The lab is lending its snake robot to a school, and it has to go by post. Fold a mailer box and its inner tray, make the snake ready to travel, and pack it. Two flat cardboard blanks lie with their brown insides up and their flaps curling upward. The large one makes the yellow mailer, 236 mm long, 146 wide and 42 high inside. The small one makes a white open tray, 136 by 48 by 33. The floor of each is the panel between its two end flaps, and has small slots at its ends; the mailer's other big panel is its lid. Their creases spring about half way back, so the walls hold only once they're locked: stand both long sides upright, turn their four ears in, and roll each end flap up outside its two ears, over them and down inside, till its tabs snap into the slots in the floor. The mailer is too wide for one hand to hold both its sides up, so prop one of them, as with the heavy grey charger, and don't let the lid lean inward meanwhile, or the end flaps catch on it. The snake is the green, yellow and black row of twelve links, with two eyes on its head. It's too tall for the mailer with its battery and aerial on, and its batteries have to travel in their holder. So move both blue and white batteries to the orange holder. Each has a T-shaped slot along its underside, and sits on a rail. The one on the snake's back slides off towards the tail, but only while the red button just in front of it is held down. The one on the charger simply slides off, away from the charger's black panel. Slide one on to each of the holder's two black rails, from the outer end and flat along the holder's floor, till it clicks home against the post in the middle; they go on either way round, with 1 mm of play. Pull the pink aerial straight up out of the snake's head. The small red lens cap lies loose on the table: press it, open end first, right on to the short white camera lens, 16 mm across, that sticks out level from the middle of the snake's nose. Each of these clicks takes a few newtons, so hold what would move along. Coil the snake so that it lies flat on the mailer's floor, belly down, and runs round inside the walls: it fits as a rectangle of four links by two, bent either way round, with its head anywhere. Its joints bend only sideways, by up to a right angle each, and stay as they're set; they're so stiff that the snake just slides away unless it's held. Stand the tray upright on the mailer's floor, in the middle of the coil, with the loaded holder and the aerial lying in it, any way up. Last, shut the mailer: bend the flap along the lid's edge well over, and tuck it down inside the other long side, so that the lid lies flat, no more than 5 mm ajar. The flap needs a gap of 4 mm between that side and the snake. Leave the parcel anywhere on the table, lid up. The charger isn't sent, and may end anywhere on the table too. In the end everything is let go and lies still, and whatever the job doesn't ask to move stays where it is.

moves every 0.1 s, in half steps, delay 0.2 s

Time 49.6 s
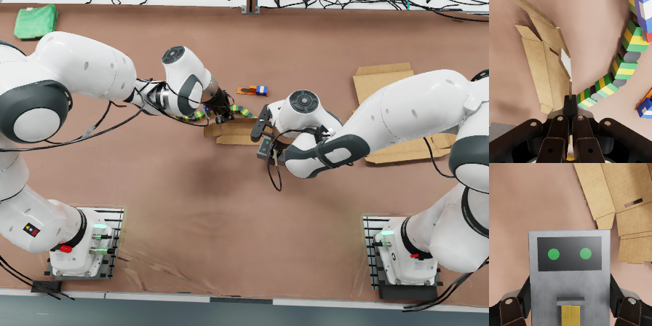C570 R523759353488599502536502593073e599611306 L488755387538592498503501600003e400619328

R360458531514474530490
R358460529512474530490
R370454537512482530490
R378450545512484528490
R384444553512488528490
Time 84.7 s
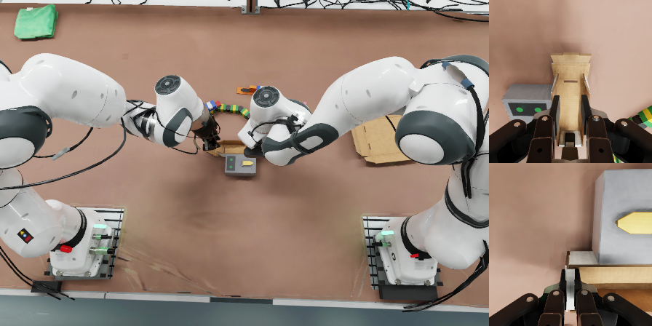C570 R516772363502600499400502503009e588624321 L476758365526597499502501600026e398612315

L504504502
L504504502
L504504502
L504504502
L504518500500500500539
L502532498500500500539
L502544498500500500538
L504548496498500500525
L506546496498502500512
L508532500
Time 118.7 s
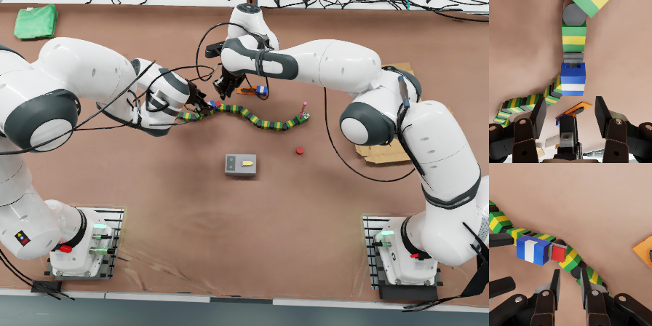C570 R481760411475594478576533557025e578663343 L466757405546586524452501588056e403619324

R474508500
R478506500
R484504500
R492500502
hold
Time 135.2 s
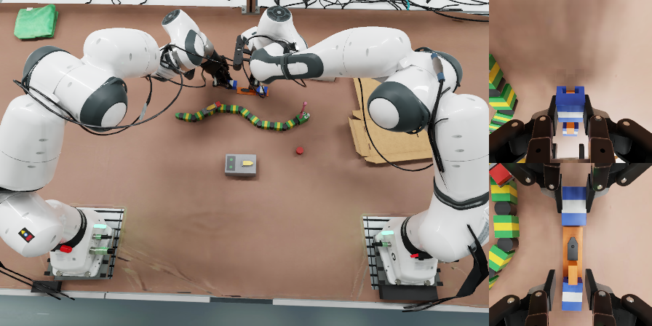C570 R506762427480598502510500599036e590646344 L486766430545589494511501599029e412644344

L496500496
hold
hold
hold
R496502502
R496502502
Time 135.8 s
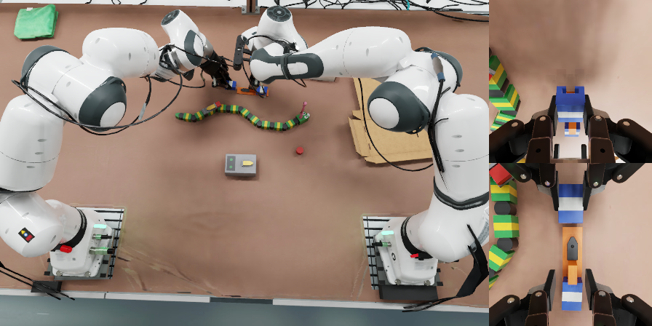C570 R506762427480598502510500599036e590646344 L485766430545589494511501599029e412643344

R496502502
R504512502500504502508
R510520502500506502508
R512522502498506500508
R512526498498506500500
R508524496
R504524496
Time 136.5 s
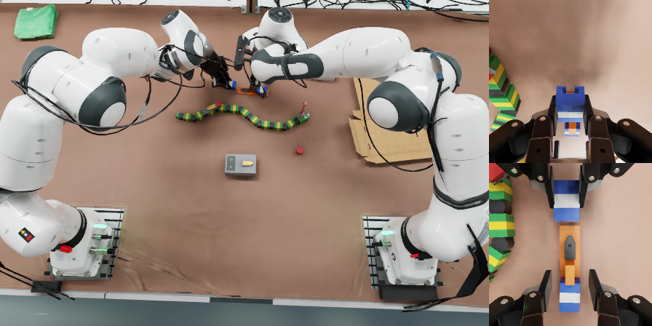C570 R507763428479598502511500599044e590646344 L485766430545589494511501599029e412643344

R504524494
R504524494
R504524496
R502518496
R502510496
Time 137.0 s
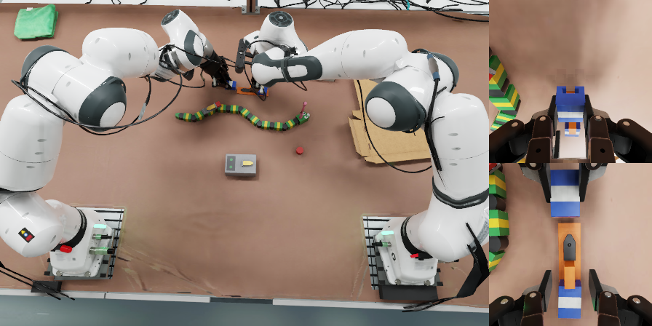C570 R507767428479598502512500599044e590648345 L485766430545589494511501599029e412643344

R502506498
hold
hold
hold
hold
hold
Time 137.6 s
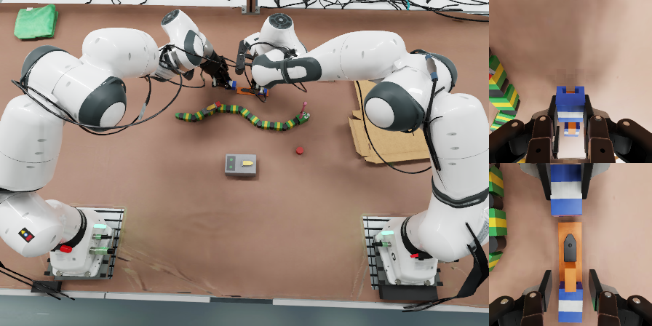C570 R507769427479598502512501599044e590649345 L485766430545589494511501599029e412643344

R502502498
hold
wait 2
R500500498500500500460
R500498498500500500460
R500498498500500500460
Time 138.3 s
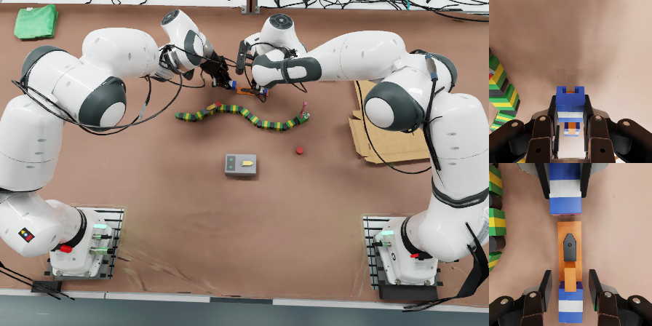C570 R508769427479598502513501599042e589649345 L485766430545589494511501599029e412643344

R500498498500500498475
R500498498500500498488
R500498498500500498488
R502498498500500500488
hold
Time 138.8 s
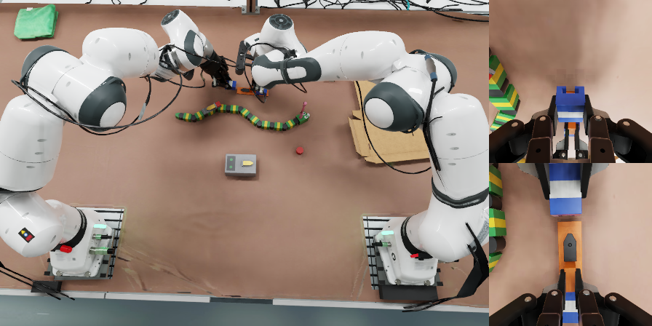C570 R507769427479598502513501599012e589649345 L485766430545589494511501599029e412643344

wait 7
L508512502
L512522502500502500490
L516528502502504500490
L516524506
L514520510
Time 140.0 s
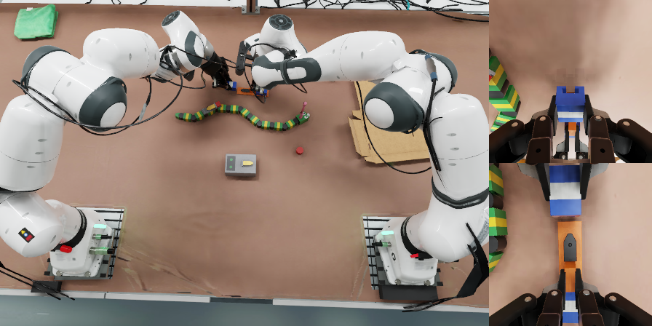C570 R508769427479598502513501599012e589649345 L485768429545589494511501599029e412643344

L514518514
L514518514
L520514514
L526512512
L526508514
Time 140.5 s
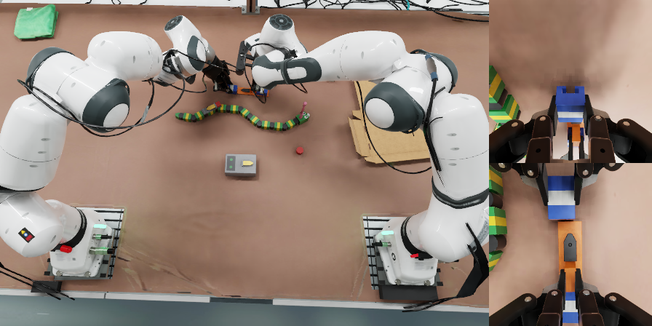C570 R508769427479598502513501599012e589649345 L486771428544589494513501599029e413645345

L522504514
R494498500 L520504512
R494498498 L518504510
R494498498 L518504510
R494500498 L516504510
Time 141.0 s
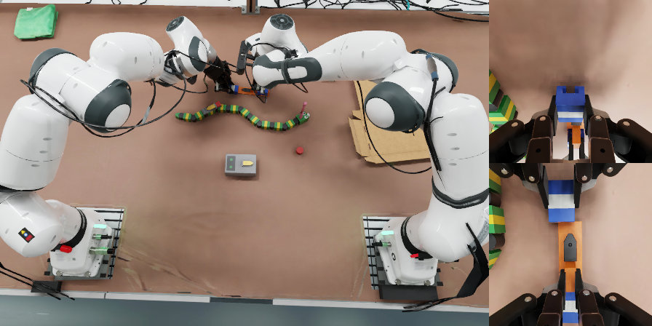C570 R508769427479598502514501599012e590649345 L487772428545589494513500599029e414647345

L512506510
L508506506
L504506502
L500504500
L498504498
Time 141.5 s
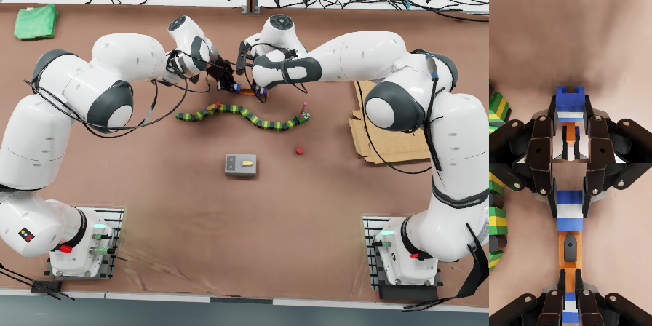C570 R508769427479598502513501599012e590649345 L490772430545589495513499599029e414648346

L496504496
L496504496
L496504496
L496504496
L496504496
L496504496
L496504496
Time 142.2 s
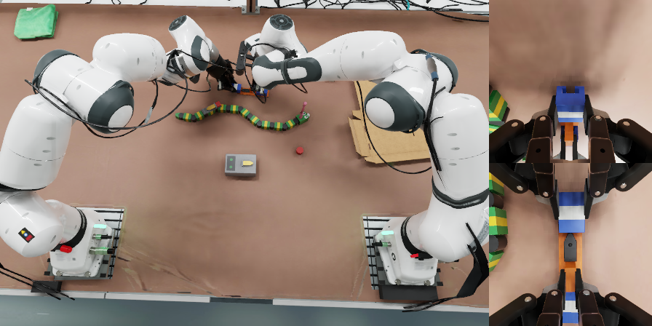C570 R508769427479598502513501599012e590649345 L490772430545589494512500599029e414648346

L500504494
L504502490
L510502488
L516502486498500498490
L520502486
L524502486498500494490
L528502488498500490490
L532502488498500488490
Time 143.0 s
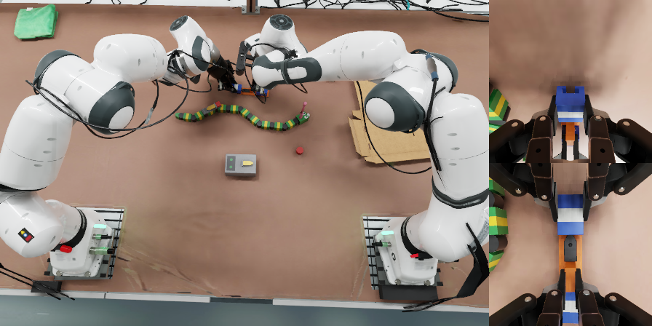C570 R508769427479598502513501599012e590649345 L491772429545589494513500599029e415648345

L528502492498500488490
L524502492498502490490
L524502492500502490490
L522502492500502492490
L522502492500502492490
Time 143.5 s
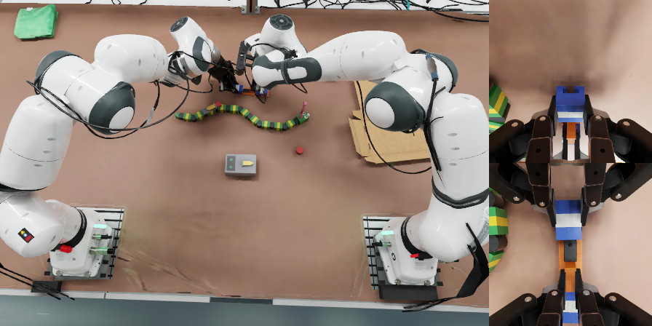C570 R508769427479598502513501599012e589649345 L492772429546588494511501599029e415649345

L522502492500502492490
L522502492500502492490
L522502492500502492490
L522502492500502492490
L522502492500502492490
L522502492500502492490
L522502492500502492490
L522502492500502492490
L508500494500502494490
L498500496500502496490
L492500496500502498490
L486498496
L482498494500504500490
R504500498 L478498494502504502490
R506500498 L476498494
R506500496 L482498492
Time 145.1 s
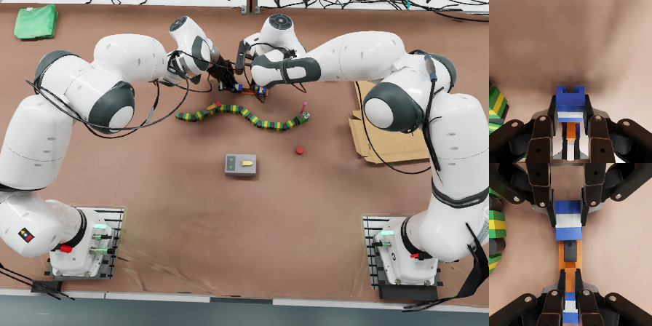C570 R507769428479598502513501599012e589649345 L491772430546588494511501599029e415649346

R506500496 L488500492
R506500496 L490500492
R506500496 L490500492
R506500496 L490500492
R506500496 L490500492
R506500496 L490500492
R506500496 L490500492
R506500496 L490500492
R506500496 L490500492
R506500496 L490500492
R506500496 L490500492
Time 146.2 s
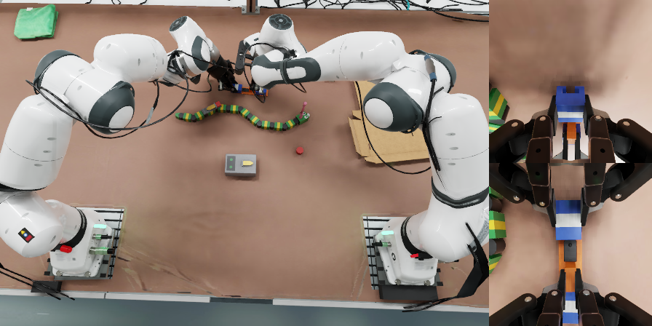C570 R507769427479598502513501599012e589649345 L491772430546589494512500599029e415649346

R506500496 L490500492
R506500496 L490500492
R506500496 L490500492
R506500496 L490500492
R506500498 L490500496
R504500498 L492502502
L496502502
L502502502500500500490
L504502504
L510502502498500496490
L514502504498500494490
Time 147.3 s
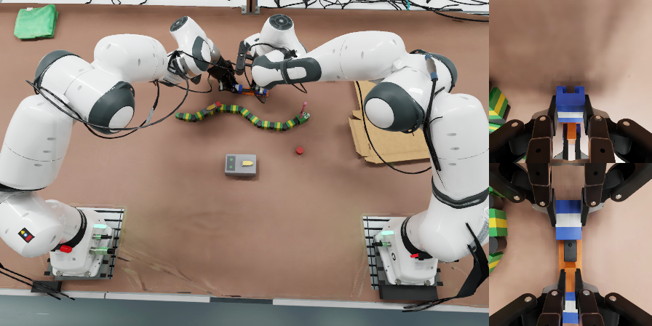C570 R507769427479598502513501599012e589649345 L491772429546589494513500599029e415649346

L518502504498500490490
L518502504498498490490
R498500504 L518502504498498492490
R498500504 L516502506500498492490
R498500504 L516502506500498492490
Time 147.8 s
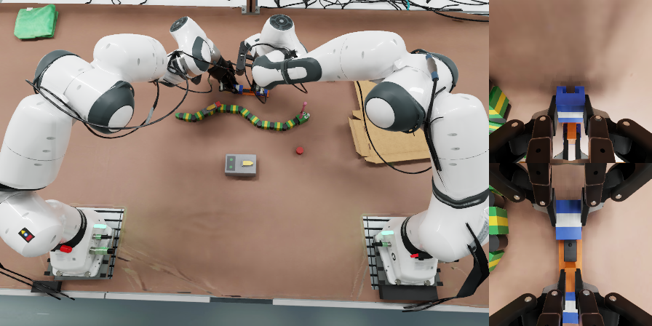C570 R508769427479598502513501599012e590648345 L492772429547588493513501599029e414649346

R498500504 L516502506500498492490
R498500504 L516502506500498492490
R498500504 L516502504500498494490
R496500504 L516502504
R494500502 L514500504
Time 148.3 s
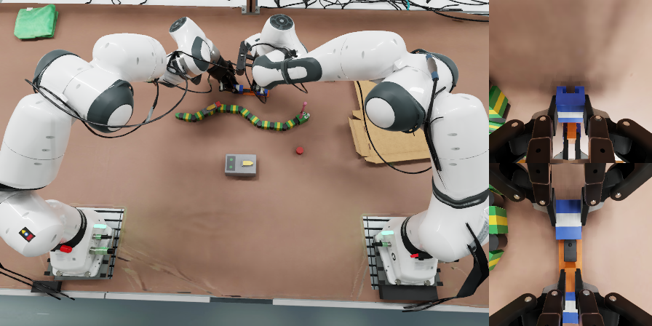C570 R508769427479598502513501599012e590648345 L492772429548587493512501599028e414649346

R494500502 L512500502
R494500502 L512500502
R494500502 L512500502
R494500502 L512500502
R494500502 L512500502
R494500502 L512500502
R494500502 L512500502
R494500502 L512500502
R494500502 L512500502
R494500502 L502500502500500500490
R494500502 L494498504500500502490
R494500502 L486498504500500504490
R494500500 L486498504
R494500500 L480496504500500506490
R496500498 L476496502502500508490
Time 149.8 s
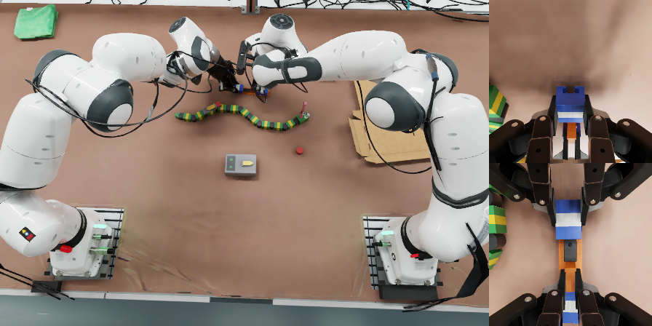C570 R508769427479598502513501599012e590649345 L492772429549587494512501599028e414649347

L476496502502502508490
L482498500500502508490
L488498498500502508490
L490498498500502508490
L490498498500502508490
L490498498500502508490
L490498498500502508490
L490498498500502508490
L490498498500502508490
L490498498500502508490
L490498498500502508490
L490498498500500508490
L490498498500500508490
L490498498500500508490
L490498498500500508490
L490498498500500508490
L490498498500500508490
L496500498500500508490
L502500496500500506490
L504500496
L510500496500500502490
L516500496500500500490
L522500494500500496490
L522500496
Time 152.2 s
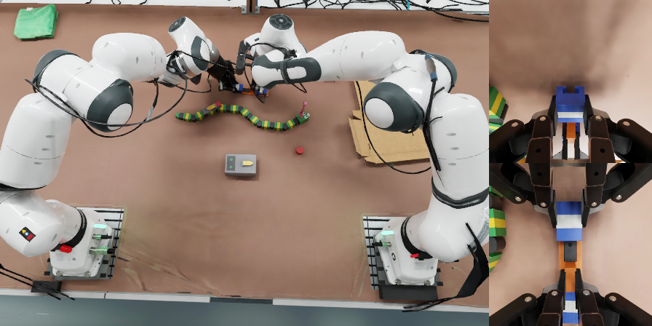C570 R507769427479598502513501599012e589649345 L492772430548587494512500599028e414649347

R506500502 L518500500
R506500504 L512500502
R506500504 L510500502
R506500504 L510500502
R506500504 L510500502
R506500504 L510500502
R506500504 L510500502
R506500504 L510500502
R506500504 L510500502
R506500504 L510500502
R506500504 L510500502
R506500504 L510500502
R506500504 L518500498498500492490
R506500504 L526500496498498486490
R506500504 L536500494498498484490
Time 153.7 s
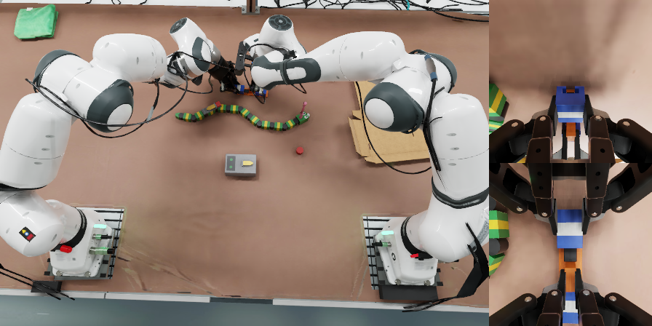C570 R507769427479598502513501599012e589649345 L493772429549587493513500599028e414649347

R504500504 L544500492498500486490
L548500490498500488490
L550500488498500488490
R494500500 L552502488498500490490
R490502500 L548502486498500492490
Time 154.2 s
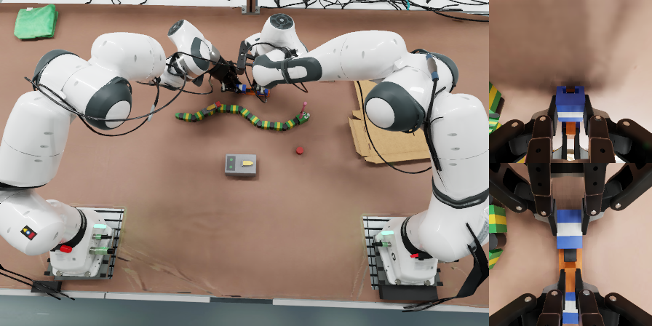C570 R509769427480598502513501599012e590648345 L495772429554584493512500599029e412650348

R488502498 L544502486498502492490
R488502498 L536500486498502498490
R488502498 L526500488500502504490
R488502498 L518498488500500510490
R488502498 L514498488500500514490
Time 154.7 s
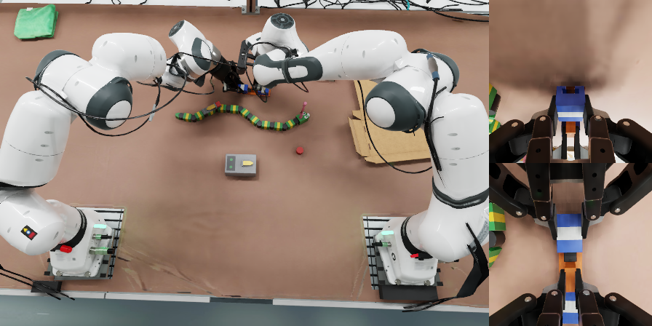C570 R509769427480598502514501599012e590648345 L497772429556583494512500599029e413651348

R488502498 L512498488500500514490
R490502500 L510498490500500510490
R492502502 L506498494500500508490
R496500504 L502498496500500508490
R498500504 L502498496500500508490
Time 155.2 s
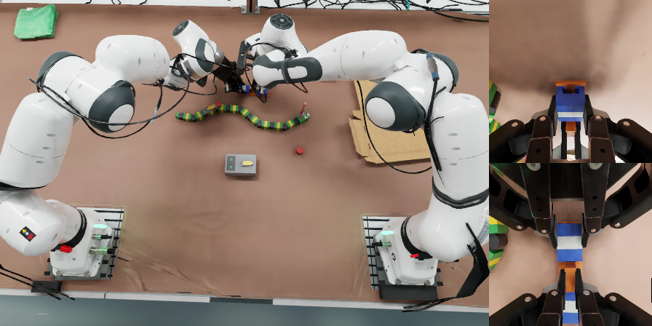C570 R508769427479598502513501599012e590648345 L498772428553585494512500599029e414651347

R502500504 L500498498500500506490
R502500504
R502500504
R502500504
R502500504
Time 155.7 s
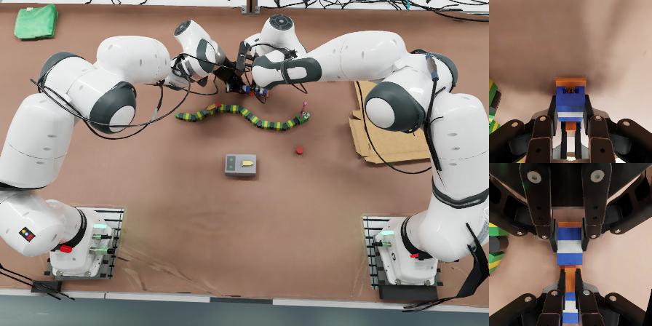C570 R507769427479598502513501599012e590648345 L499772428552585494512500599029e415651347

R502500504
R502500504
R502500504
R502500504
R502500504
R502500504 L502498498498500500527
